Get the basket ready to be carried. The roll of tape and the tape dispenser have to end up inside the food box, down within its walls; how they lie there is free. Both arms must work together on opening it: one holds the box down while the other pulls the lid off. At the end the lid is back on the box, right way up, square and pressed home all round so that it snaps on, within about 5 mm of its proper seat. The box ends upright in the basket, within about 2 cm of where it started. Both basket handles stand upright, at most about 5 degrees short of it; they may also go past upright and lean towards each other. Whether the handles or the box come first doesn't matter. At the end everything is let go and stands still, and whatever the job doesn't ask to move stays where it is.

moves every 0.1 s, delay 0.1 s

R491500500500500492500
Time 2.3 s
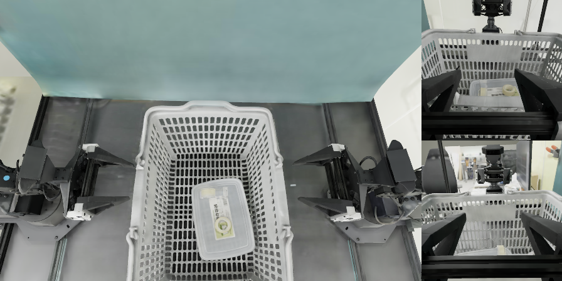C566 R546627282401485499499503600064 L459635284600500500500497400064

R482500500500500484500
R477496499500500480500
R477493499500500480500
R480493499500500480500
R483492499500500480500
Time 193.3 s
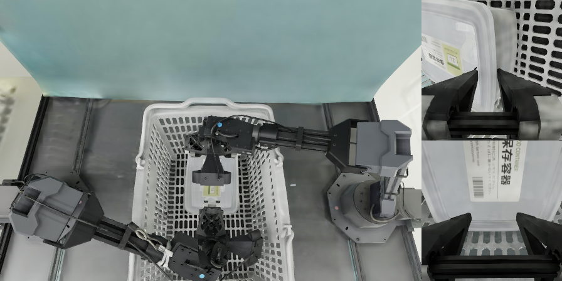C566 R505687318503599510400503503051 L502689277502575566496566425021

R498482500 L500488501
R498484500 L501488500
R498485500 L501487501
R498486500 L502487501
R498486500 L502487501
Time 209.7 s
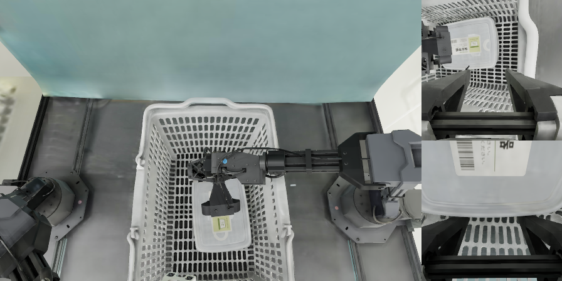C566 R506691305498598521401501489055 L498630230541584536502538408041

R501503491 L501509469503504500500
R501502491 L502511472503503500500
R501502493 L502511478502503500500
R501502494 L501515484
R501502495 L503517488
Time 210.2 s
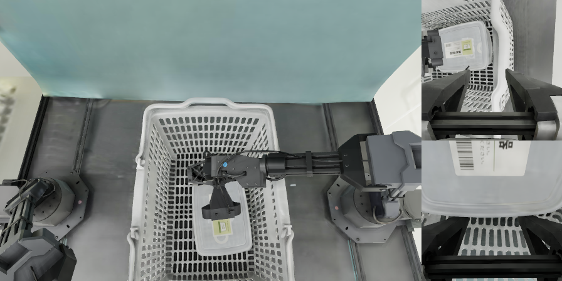C566 R506691303498598520401501488055 L498631220543582537500541409041

R501502496 L504519490
R501502496 L503516491
R501502497 L502515491
R501502497 L501517492
R501502497 L500513493
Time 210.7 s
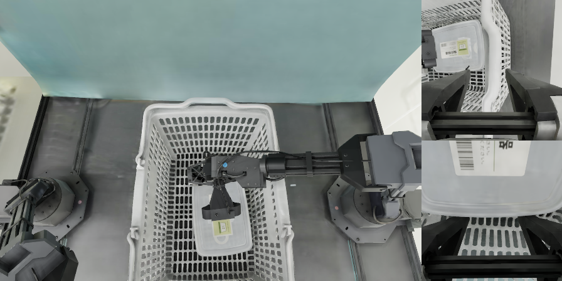C566 R506691303498598520401501488055 L500636218542582538500542409041

R501502498 L499506494
R501502499 L499506495
L499506495
L499503495
L499501495
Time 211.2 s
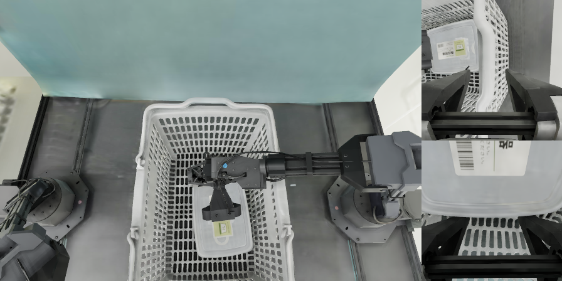C566 R506691302499598520401501488055 L500639218542582538500542409041

L499501495
L499501496
L499501496
L499501495
L498501496
L498501496
L499500496
L499500496
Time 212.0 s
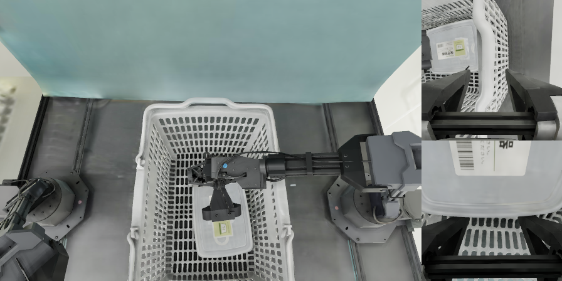C566 R506691302499598520401501488055 L500639218542582538500542409041

L499500496
L499500495
L499500495
R500497502 L499500495
R499493504 L499500495
R499480507498506501500 L499501495
R497467509496512502500 L499501495
R496451510492521504500 L499500495
R497441512490528505500 L499500495
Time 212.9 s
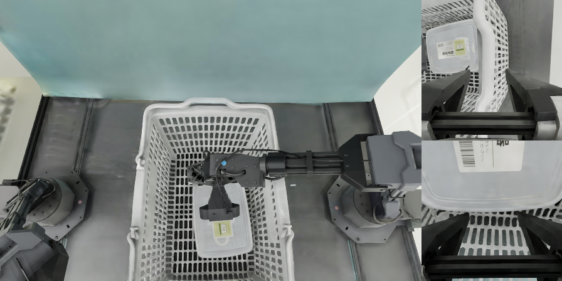C566 R507686301503599516400503496055 L500639218542582538500542409041

R498436513489532506500 L499501495
R498436511489532506500 L499501495
R498441512488532507500 L499501495
R498444513487532507500 L499501495
R498449517485534507500 L499501495
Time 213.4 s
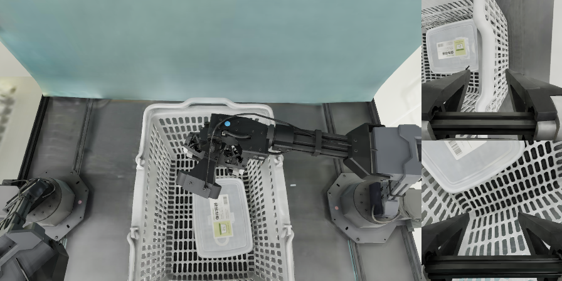C566 R506665303503600497410504543055 L500639218542582538500542409041

R497452519483536508500 L499501496
R497458521481537508495 L500501497
R497460520481538508495
R497461521481538508493
R497460521481537509495
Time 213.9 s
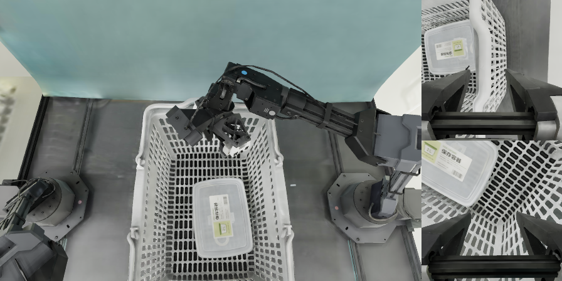C566 R505650308489596472447518583050 L499639216543582537499542409041

R497460523482537510493
R497461526482538510500
R499466528485531509500
R501472530489524507500
R502477534494514505500
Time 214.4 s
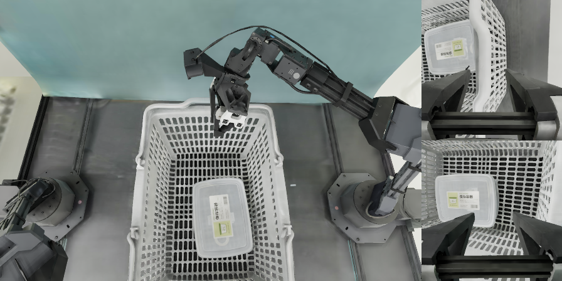C566 R504638317464584460494540591043 L499639216543582537499542409041

R502478537499506504500
R502483543501503503500
R502487545501502503500
R502493542501502503500
R502496537501502503500
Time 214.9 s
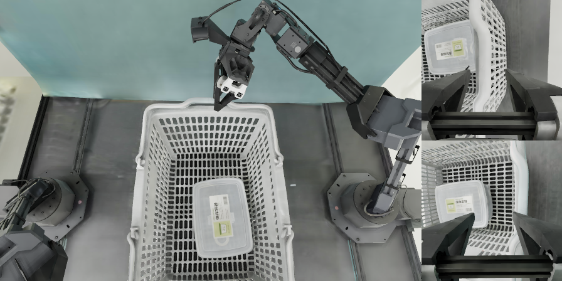C566 R504633331459582460500544590043 L499639216543582537498542409041

R500502526
R499506518
R498507512501500503500
R499508510
R500508509
